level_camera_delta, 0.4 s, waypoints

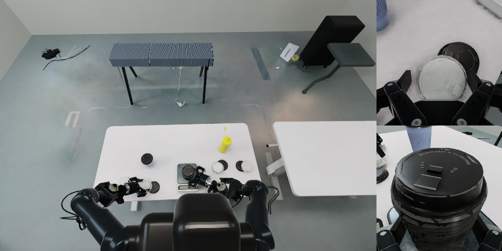R 11 1187 291, -78 44 44, 49 0 87, 83. L -284 1227 221, 57 77 29, 63 -18 -76, 87. Camera 1252, 1 87 49, 100 -1 0

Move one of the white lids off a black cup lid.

R500500500500500500495 L501503499499500500485
